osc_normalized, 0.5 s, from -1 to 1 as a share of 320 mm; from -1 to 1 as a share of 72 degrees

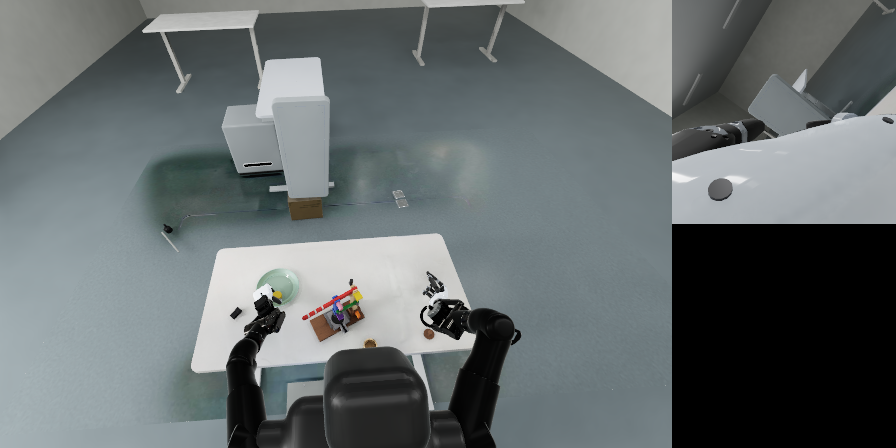R 539 -353 211, 99 5 14, 14 -58 -80, 30, tips -27 116 186, -32 170 207, -38 125 157, -59 130 148, -79 136 140. L 577 299 29, 30 -40 -87, 80 61 0, 46, tips 9 107 197, 11 187 203, 23 127 151, 45 133 146, 66 138 140. Camera -45 34 1238, 65 -2 -76, -5 -100 -2

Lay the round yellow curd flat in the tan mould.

[0.000, 0.000, 0.000, 0.000, 0.000, 0.000, 0.28, 0.000, -0.003, 0.001, 0.000, 0.000, 0.000, 0.000, 0.000, 0.000, 0.000, 0.000, 0.000, 0.000, 0.000, 0.000, 0.001, -0.002, 0.004, 0.000, -0.001, -0.004, 0.99, 0.000, 0.004, 0.000, 0.001, -0.005, 0.001, 0.000, 0.000, 0.000, 0.000, 0.000, 0.000, 0.000, 0.000, 0.000]
